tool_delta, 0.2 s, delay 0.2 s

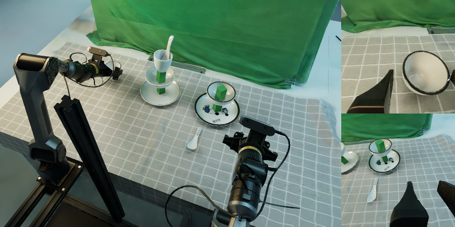R 235 656 429, 27 58 77, 93 6 -37, 45. L -267 800 895, 32 59 74, 92 0 -40, 98. Camera 875, 0 78 62, 100 0 0

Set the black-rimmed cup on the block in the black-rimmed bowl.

R500500500500500500501 L496503521500501501501
